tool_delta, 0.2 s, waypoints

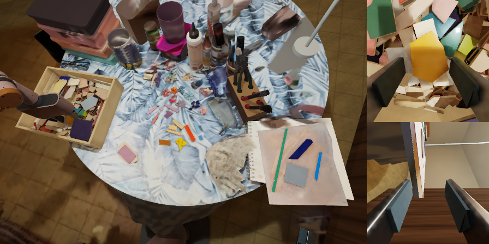R 295 677 -132, 37 0 93, 0 -100 0, 39. L -538 675 266, -1 100 0, 99 1 12, 55. Camera 734, -10 94 32, 99 11 0

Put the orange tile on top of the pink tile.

R500500500500500500501 L499500502500500500470
